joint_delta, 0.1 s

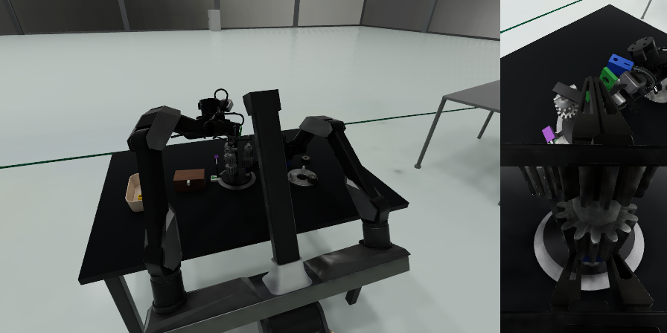R joints 22 114 -74 -22 47 -42, 432 -34 56, 18 92 -34, 98 -19 0, 22. L joints -47 92 -76 -16 7 18, 435 22 259, 69 -63 -34, -68 -74 0, 0. Camera -512 246 680, 81 -25 -53, -29 -96 0

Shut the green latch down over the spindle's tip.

R501500497500500497478 L465535473509531501500
